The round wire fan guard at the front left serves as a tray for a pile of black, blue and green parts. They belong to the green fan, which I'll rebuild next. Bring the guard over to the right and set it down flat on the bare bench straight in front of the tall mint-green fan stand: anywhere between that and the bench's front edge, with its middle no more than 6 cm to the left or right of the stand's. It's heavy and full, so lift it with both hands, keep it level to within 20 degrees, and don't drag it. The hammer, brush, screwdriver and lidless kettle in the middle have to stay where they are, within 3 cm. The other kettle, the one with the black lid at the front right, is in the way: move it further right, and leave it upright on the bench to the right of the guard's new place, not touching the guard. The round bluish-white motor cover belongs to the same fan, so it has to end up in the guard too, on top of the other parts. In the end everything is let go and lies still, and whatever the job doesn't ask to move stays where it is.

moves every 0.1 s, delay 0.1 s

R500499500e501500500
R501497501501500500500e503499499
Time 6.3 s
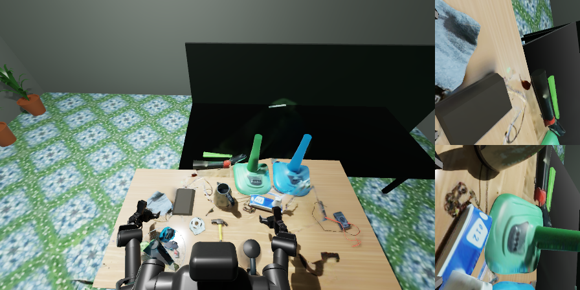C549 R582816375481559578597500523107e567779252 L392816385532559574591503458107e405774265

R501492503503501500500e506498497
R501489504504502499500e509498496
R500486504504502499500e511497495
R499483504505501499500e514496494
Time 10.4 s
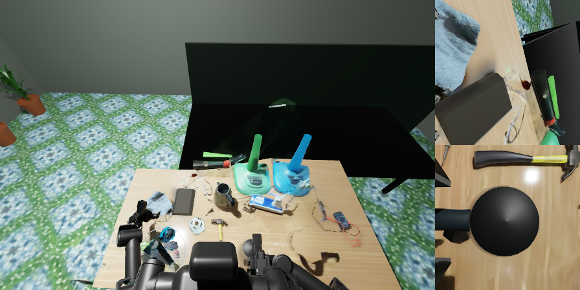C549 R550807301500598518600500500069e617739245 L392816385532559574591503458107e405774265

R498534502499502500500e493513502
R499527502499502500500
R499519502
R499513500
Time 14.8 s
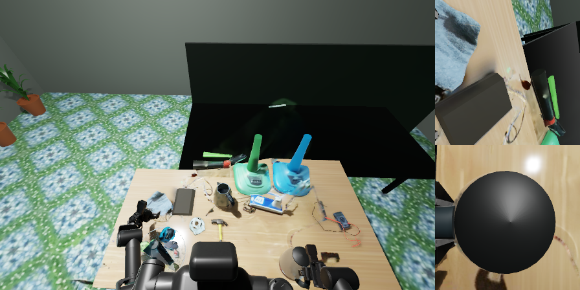C549 R623812288499598518600501498032e612710216 L392816385532559574591503458107e405774265

R569500486
R569500487
R564504487
R560508487
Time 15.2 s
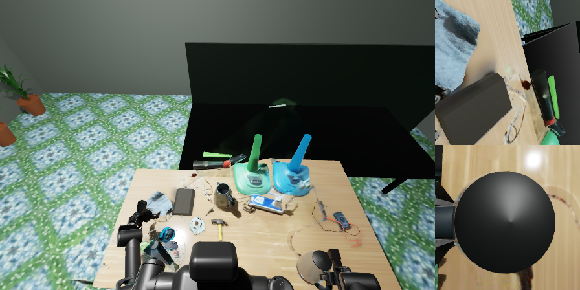C549 R650812284500598518600501498032e615707220 L392816385532559574591503458107e405774265

R539514490
R522518493
R507516498
R504512499
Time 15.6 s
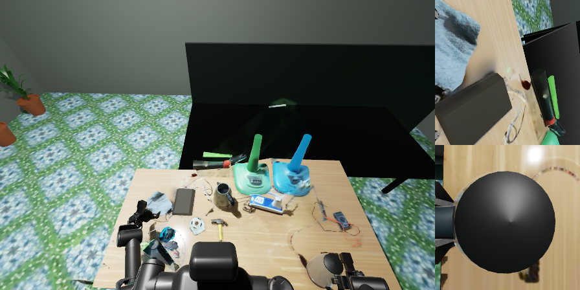C549 R660818281500598517600500497032e617708225 L392816385532559574591503458107e405774265

R502508498
R501503497
R501501498
R501501497
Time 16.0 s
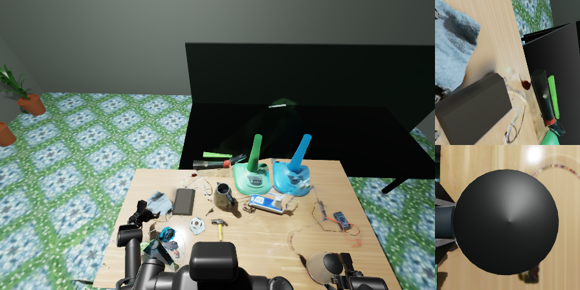C549 R660820281500598517600500497032e618709226 L392816385532559574591503458107e405774265

R501501497
R501501497
R501501498
R501501498
R501501498
R501501498
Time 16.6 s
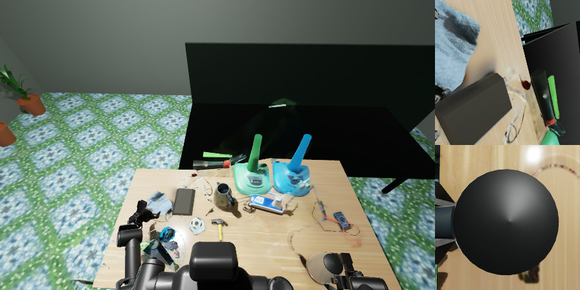C549 R660820281500598518600501497032e618709226 L392816385532559574591503458107e405774265

R501501498
R501501498
R501501498
R501501498500500500534 L500500500500500500469
R501501498500500500534 L500500500500500500469
R501500498499500499529 L500500500500500500476
R500500500500500499511 L500500500500500500494
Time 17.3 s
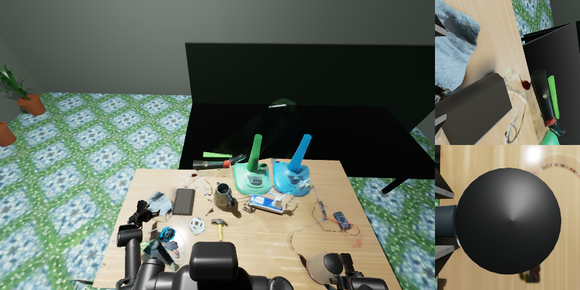C549 R661820281501599517600500497063e618709226 L392816385532559574591503458076e405774265

hold
hold
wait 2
R500489499 L506502498499498500500
R500478498 L512504497499495500500
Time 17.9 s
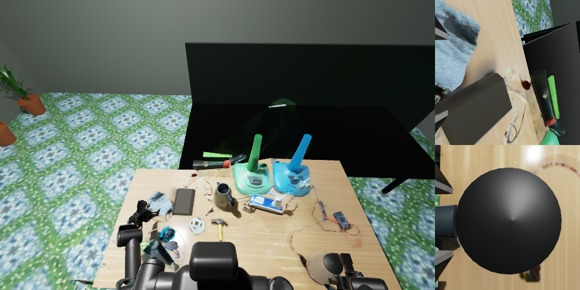C549 R660819281501598518600500497065e617708224 L392816385531560574591503459076e407775264

R497461497 L524508494498492499500
R493448498 L532510491497490499500
R471460505502500504500 L541512490497488499500
R448477512505501508500 L545513489496486499500
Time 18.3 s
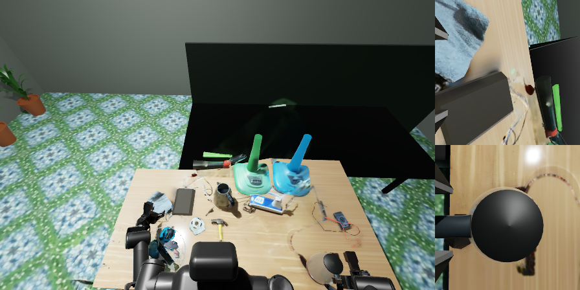C549 R651802282496598520600505496065e613703217 L405821381517563576597501477076e418779260

R436491515505501509500 L549513488496486498500e534507486
R434497516505501509500 L548512489497486498500e532504487
R433501521505501509500 L547514487496486499500
R435503522505501509500 L549514488496486498500
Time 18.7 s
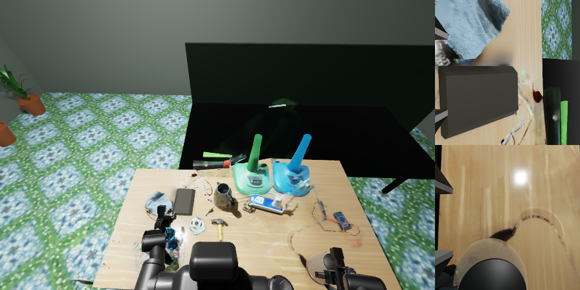C549 R628801288486596526599516494065e609704212 L420826377502567575600500498076e430781255

R437506528506500509500 L549513489496486498500e512499492
R439510531506501510500 L546514488496486498500
R438511534506501510500 L546514487496487499500
R439510534506501510500 L548515487495486499500
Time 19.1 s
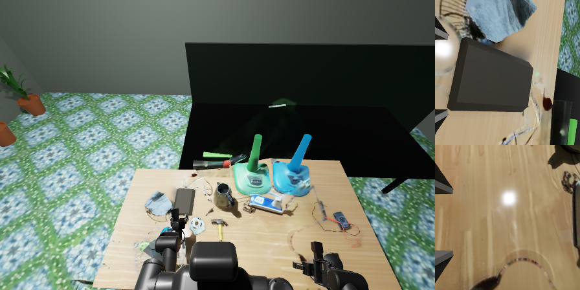C549 R600805303473589536595531494065e610714214 L440832371484571568597499524076e439782254

R438510534505500510500 L548515488495487498500
R438511534505500510500 L548514489496487498500
R442510531505500509500 L543513490497488499500
R446509527504501509500 L540512491497490499500e502502516
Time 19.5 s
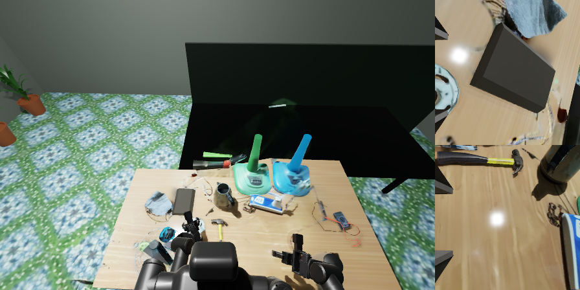C549 R579808315464583542591542495065e613722221 L455837367473575560591499542076e441782256

R458506521503500507500 L530508494498493499500e500501515
R470505514502499505500 L521505497499496500500
R485503507e499511505 L510503499
R496501501e497506499 L505501500e498500504
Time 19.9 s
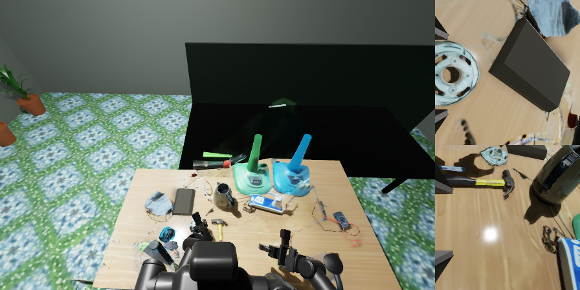C549 R566810322458579545587549497065e615728227 L464840364468577556587500549076e442782259

Le496500503
hold
hold
hold
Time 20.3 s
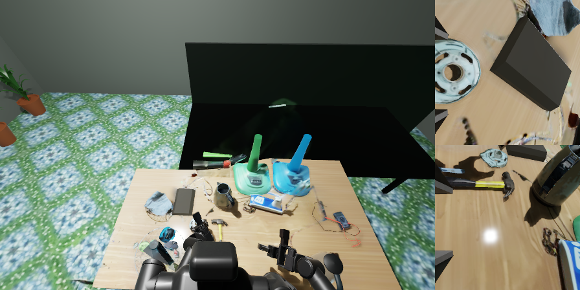C549 R566810322458579545587549497065e615729227 L464840365468576556587500549076e442782261

L496509507
L491519514
L486526518
L485530519e487500528
L489523513e484499525
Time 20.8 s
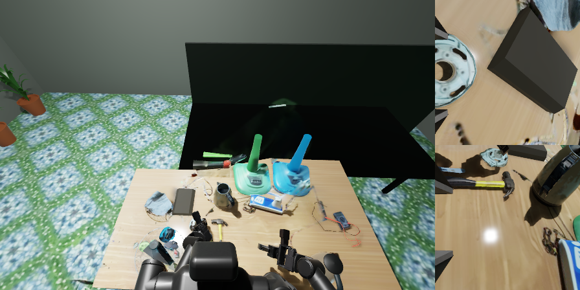C549 R566810322458579545587549496065e615729227 L461850371469577556587499550076e441782266

L493513508
L500506503
L499502501
hold
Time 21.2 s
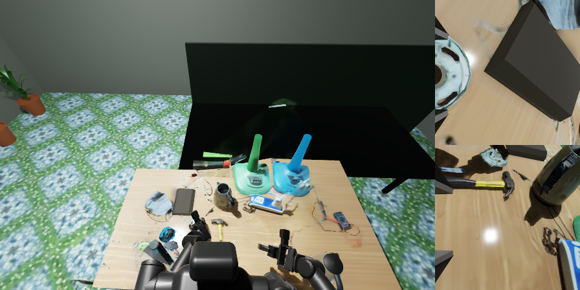C549 R566810322458579545587549496065e615729227 L459854373468576556587500549076e438782271

hold
L500500501500500500460
L501500501500500500460
L500500500500500500460
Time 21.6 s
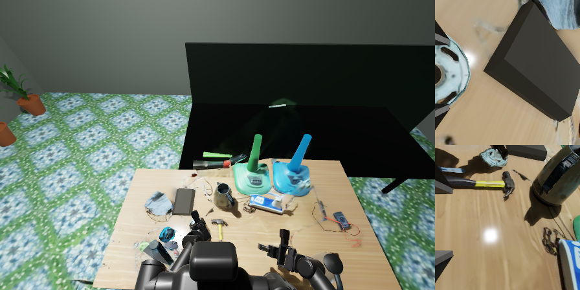C549 R566810322458579545587549496065e615729227 L459853373468576556587500549046e438782271

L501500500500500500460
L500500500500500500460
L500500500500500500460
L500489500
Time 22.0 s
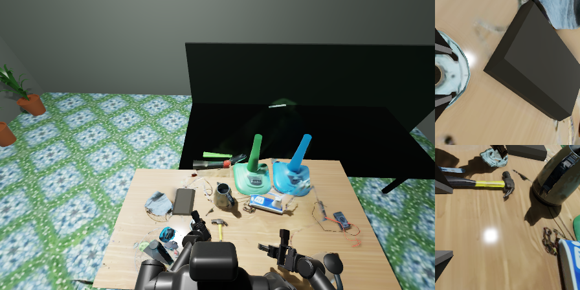C549 R566810322458579545587549496065e615729227 L459853373468576556587500549046e437782271

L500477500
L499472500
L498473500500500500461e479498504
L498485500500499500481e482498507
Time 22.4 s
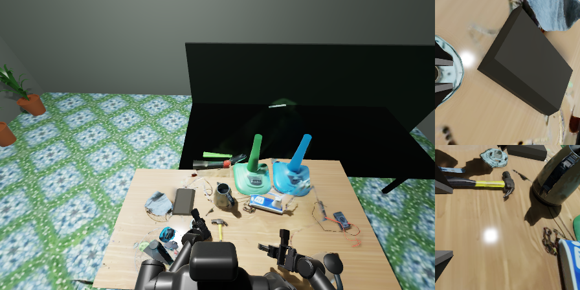C549 R566810322458579545587549496065e615729227 L459844372468577555587500550002e435782270

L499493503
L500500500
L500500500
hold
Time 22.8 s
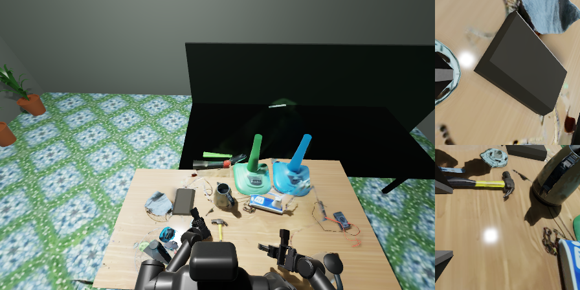C549 R566810322458579545587549496065e615729227 L459842373468577556587500550004e432782272

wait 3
L500500500500500500540
L500500500500500500540
L500500500500500500540
L500500500500500500540
L500500500500500500531
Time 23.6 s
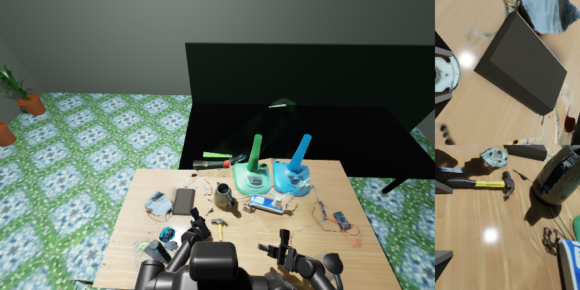C549 R566810322458579545587549496065e615729227 L459842373468577556587500550053e432782272

L500500500500500500518
L500500500500500500506
hold
hold
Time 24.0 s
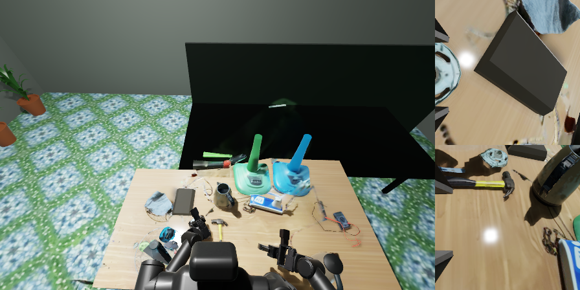C549 R566810322458579545587549496065e615729227 L459842373468577556587500550071e432782272

hold
L500510500
L501519500
L501524498
L501524499e496498511
L501519499e492498512
